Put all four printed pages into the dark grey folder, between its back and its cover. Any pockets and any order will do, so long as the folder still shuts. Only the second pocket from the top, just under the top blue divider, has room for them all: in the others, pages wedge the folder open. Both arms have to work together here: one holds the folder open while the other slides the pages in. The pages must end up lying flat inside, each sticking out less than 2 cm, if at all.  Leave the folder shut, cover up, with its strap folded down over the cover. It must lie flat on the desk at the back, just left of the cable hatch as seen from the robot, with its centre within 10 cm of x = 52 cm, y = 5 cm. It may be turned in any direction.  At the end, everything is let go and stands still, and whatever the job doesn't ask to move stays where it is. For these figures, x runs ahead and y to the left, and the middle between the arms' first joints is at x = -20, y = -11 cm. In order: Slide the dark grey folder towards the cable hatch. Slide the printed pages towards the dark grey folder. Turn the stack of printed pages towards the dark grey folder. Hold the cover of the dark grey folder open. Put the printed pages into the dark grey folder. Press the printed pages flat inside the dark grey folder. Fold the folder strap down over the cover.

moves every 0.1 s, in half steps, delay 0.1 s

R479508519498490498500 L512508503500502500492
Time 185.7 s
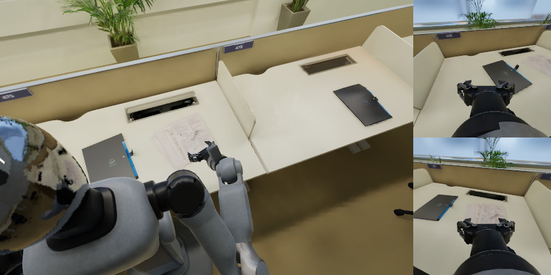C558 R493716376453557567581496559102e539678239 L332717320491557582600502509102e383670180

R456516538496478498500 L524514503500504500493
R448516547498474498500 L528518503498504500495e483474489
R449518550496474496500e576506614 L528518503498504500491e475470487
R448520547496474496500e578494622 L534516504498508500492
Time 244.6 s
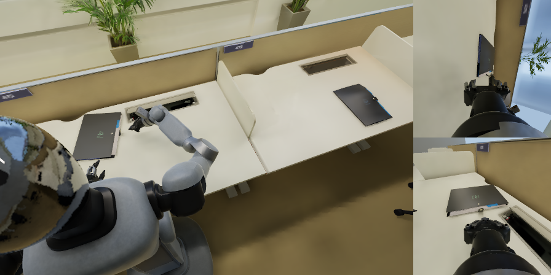C558 R387751423424564512515499599000e505694350 L369740360492541591487409540070e358690202

L503482486
L501486488
L503490490
L502492492
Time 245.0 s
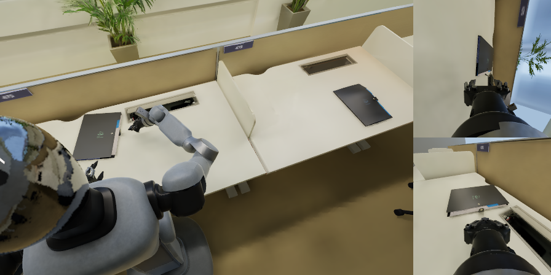C558 R387751423424564512515499599000e505694350 L370736357492541591487409540071e358687200

L500490492
L500490492
L500492492
Re504492508 L500496496
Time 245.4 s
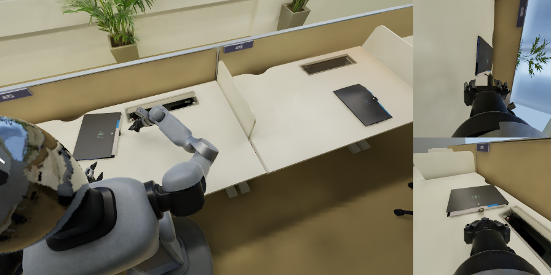C558 R387751423424564512515499599000e505694350 L370735356492541591487409540071e357686198

Re504492508
hold
hold
hold
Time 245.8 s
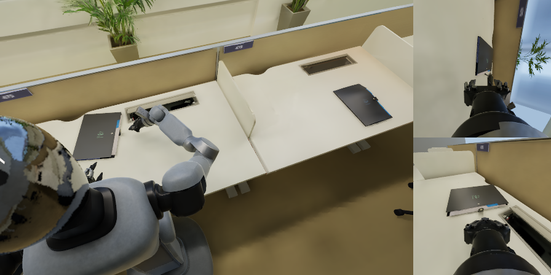C558 R387751423424564512515499599000e505693351 L370734355492541591487409540071e357685198

hold
hold
hold
hold
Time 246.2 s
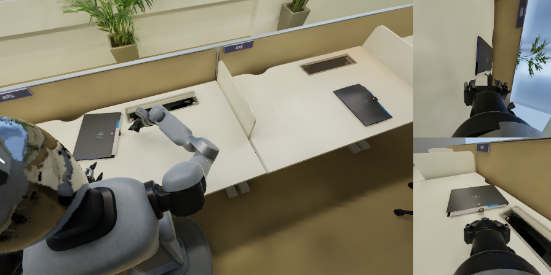C558 R387751423424564512515499599000e505693351 L370734355492541591487409540071e357685198

hold
R478502499
R454506494
R439506487
R439508485
R442504491
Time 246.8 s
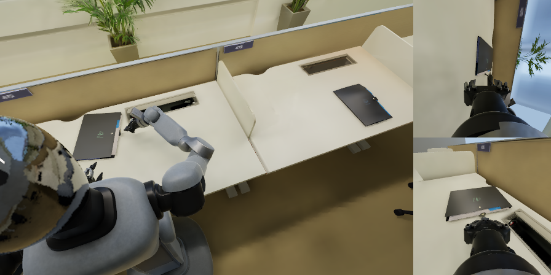C558 R378752422424564512515499599000e499694351 L370734355492541591487409540071e357685198

R440502491
R446500491
R452504492
R462508492
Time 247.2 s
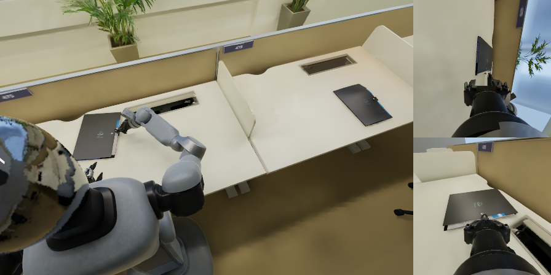C558 R368752421424564512515499599000e491693352 L370734355492541591487409540071e357685198

R464510492e477488513
R472516495e481486513
R480522495
R486522495
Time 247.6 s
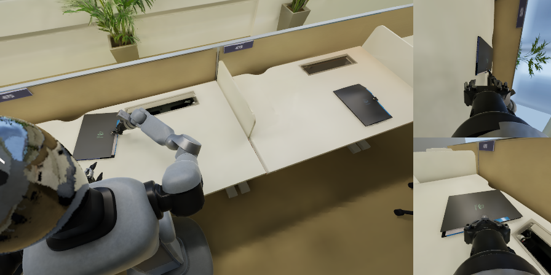C558 R362754420424563512515499599000e486692354 L370734355492541591487409540071e357685198

R490522496
R496514498
R500508498
R502482496
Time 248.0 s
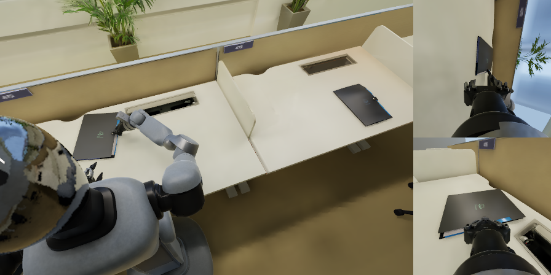C558 R360756420423563512515499599000e484691354 L370734355492541591487409540071e357685198

R504454496
R516436493498502496514e543484520
R531432488498502492512e553480523
R555434481501502484534
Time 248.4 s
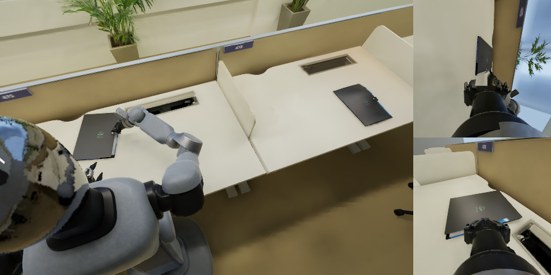C558 R363748419426566512517501599006e490688357 L370734355492541591487409540071e357685198

R568436471499504482527
R574432468499502480540
R594440471501502472529e593274611
R573466482503500478518e555338567
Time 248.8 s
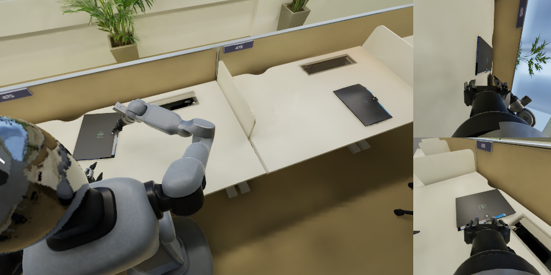C558 R374736414433574512520502598049e504674367 L370734355492541591487409540071e357685198

R548492494503500486505e527420527
R518506497500498494500
R500504494
hold
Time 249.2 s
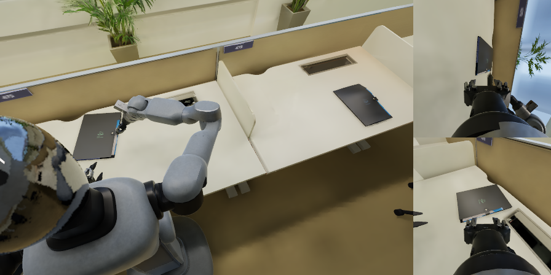C558 R382733412439578513520500598060e511656374 L370734355492541591487409540071e357685198

hold
hold
hold
hold
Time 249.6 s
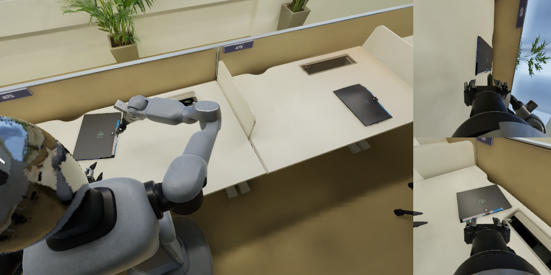C558 R382733412439578513520500598060e511656374 L370734355492541591487409540071e357685198

hold
hold
hold
hold
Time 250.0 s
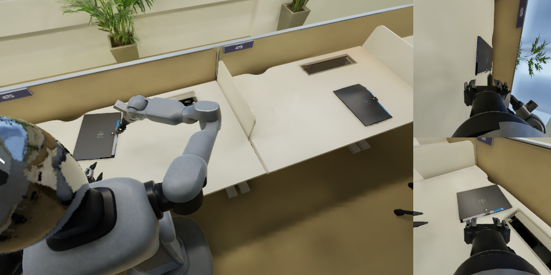C558 R382733412439579512520500598060e510656374 L370734355492541591487409540071e357685198

hold
hold
hold
hold
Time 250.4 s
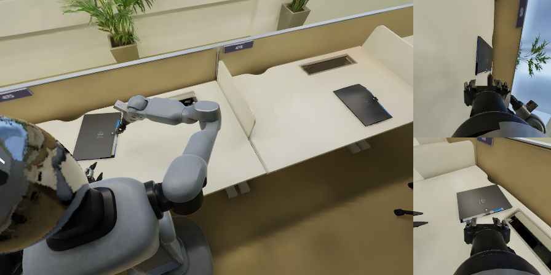C558 R382733412439579512520500598060e510656374 L370734355492541591487409540071e357685198

done
